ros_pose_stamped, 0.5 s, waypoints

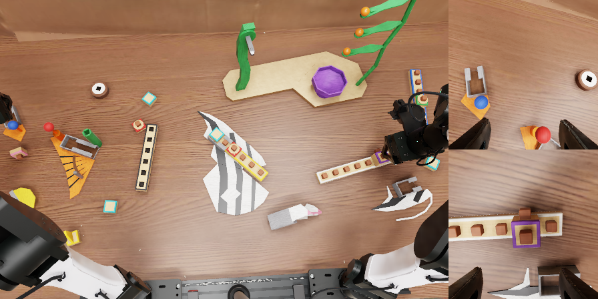R 296 -389 117, 13 4 -99, 17 -98 -2, 56. L 429 541 218, 69 7 -72, 22 -97 11, 51. Camera 44 46 888, 34 -2 -94, -6 -100 0
right_pose: {position: {x: 0.2963, y: -0.3888, z: 0.1172}, orientation: {x: -0.994, y: -0.086, z: -0.068, w: 0.016}}
right_gripper: {position: 0.0559}
left_pose: {position: {x: 0.4287, y: 0.5411, z: 0.2180}, orientation: {x: 0.919, y: 0.123, z: 0.373, w: 0.010}}
left_gripper: {position: 0.0509}

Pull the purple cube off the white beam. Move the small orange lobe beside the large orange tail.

right_pose: {position: {x: 0.3064, y: -0.3922, z: 0.0924}, orientation: {x: -0.993, y: -0.115, z: 0.003, w: 0.001}}
right_gripper: {position: 0.0558}
left_pose: {position: {x: 0.4570, y: 0.6066, z: 0.1757}, orientation: {x: 0.935, y: 0.175, z: 0.306, w: -0.029}}
left_gripper: {position: 0.0497}
